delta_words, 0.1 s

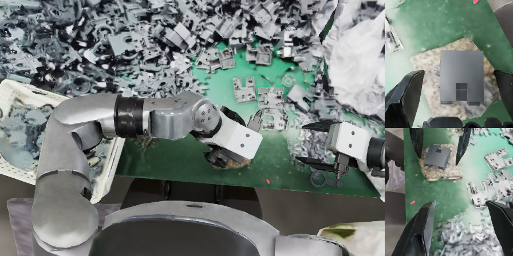R 203 638 77, -74 64 20, 27 0 96, 53. L 82 698 75, 47 84 -28, -51 0 -86, 69. Camera 723, 0 99 16, 100 0 0

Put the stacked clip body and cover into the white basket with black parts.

R tipaway 0 open 1 L left 1 down 5 near 2 tipaway 0 close 4
